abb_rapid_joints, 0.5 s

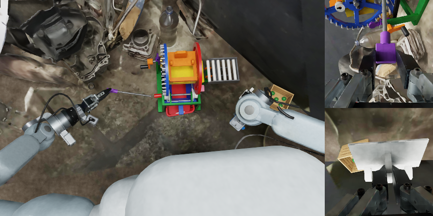R joints -45 31 -33 115 -73 -21 -81, 332 -339 191, 32 -38 -87, 75 67 -2, 8. L joints 45 -25 44 -75 59 -13 -48, 405 231 219, 56 -79 -25, -3 29 -96, 26. Camera 104 48 1194, 22 -2 -98, -9 -100 0
T_ROB_R: MoveAbsJ [-45.0,31.4,-33.1,115.5,-73.2,-21.2,-80.5], vmax, fine, tool0;
T_ROB_R: g_MoveTo 7.9;
T_ROB_L: MoveAbsJ [44.6,-25.4,43.9,-74.8,59.0,-13.2,-47.9], vmax, fine, tool0;
T_ROB_L: g_MoveTo 25.9;

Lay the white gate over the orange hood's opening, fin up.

T_ROB_R: MoveAbsJ [-28.4,28.8,-43.2,125.8,-68.3,-20.1,-87.6], vmax, fine, tool0;
T_ROB_R: g_MoveTo 0.0;
T_ROB_L: g_MoveTo 0.0;
